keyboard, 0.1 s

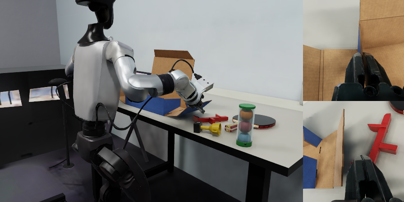R 186 244 960, 44 53 72, 58 44 -68, 0. L -65 245 1349, 76 47 45, 51 -1 -86, 2. Camera 317, 0 23 97, 100 0 0

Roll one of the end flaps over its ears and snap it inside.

R> f3 L> x2
